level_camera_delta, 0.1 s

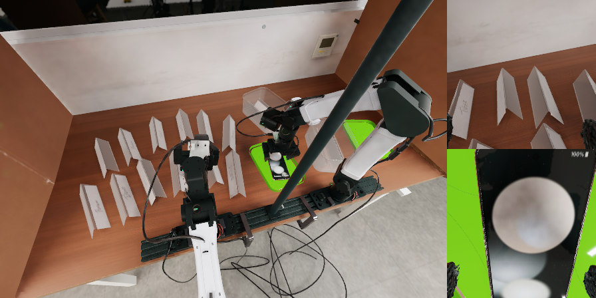R 223 626 442, -1 100 0, 100 1 8, 90. L -93 485 397, -14 10 99, 98 17 12, 90. Camera 667, 0 79 61, 100 0 0

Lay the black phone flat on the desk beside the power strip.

R509517496499501498500 L500500500
